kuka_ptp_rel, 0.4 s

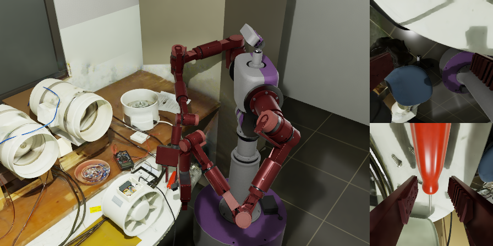R joints -4 114 -15 -66 -100 -53 28, 423 236 0, 16 41 -90, -93 37 0, 36. L joints 50 63 -58 -115 -53 127 -50, 381 392 31, 2 -1 -100, -2 -100 1, 92. Camera 503 1560 1235, -9 -82 -56, -99 11 0

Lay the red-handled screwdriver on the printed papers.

R: PTP_REL {A1 -3.20, A2 -0.79, A3 3.06, A4 0.34, A5 -3.75, A6 -2.65, A7 -1.23}
R: GRIP(35.3)
